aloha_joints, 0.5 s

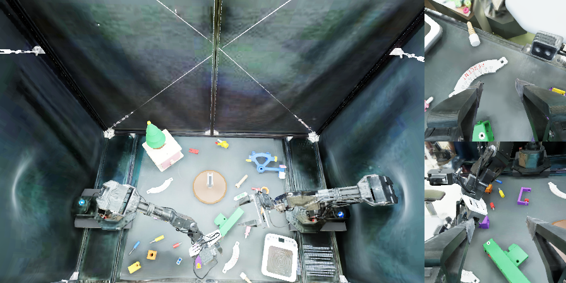R joints 1 -31 61 -39 -20 42, -58 -106 247, -24 94 -24, 97 21 -14, 63. L joints -14 20 17 110 -27 -72, -210 -23 95, -55 -50 -67, -51 83 -21, 38. Camera -217 19 1256, 44 -1 -90, 1 -100 2
[-0.241, 0.351, 0.298, 1.917, -0.472, -1.262, 0.61, 0.022, -0.548, 1.057, -0.675, -0.345, 0.735, 1.00]

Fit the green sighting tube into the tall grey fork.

[-0.198, 0.285, 0.309, 2.293, -0.873, -1.001, 0.60, 0.022, -0.548, 1.057, -0.675, -0.345, 0.735, 1.00]
